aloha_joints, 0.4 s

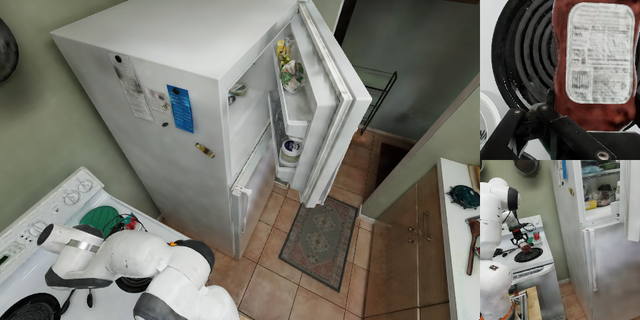R joints 46 24 43 -102 -29 102 -7, 555 -119 57, -28 -18 -94, -29 95 -9, 72. Camera -2 -45 1056, 24 -59 -77, -93 -38 1
[0.794, 0.417, 0.753, -1.781, -0.501, 1.776, -0.128, 0.82]

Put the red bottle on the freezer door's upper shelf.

[0.746, -0.040, 0.709, -1.955, -0.478, 1.674, 0.175, 0.37]
